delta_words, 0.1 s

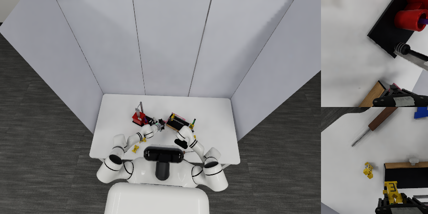R 218 1313 530, 26 86 44, -85 -1 52, 36. L 26 1398 619, 33 77 55, -25 -49 84, 0. Camera 1458, 0 88 48, 100 0 0

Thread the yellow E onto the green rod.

R right 5 up 1 away 1 tipaway 0 close 12
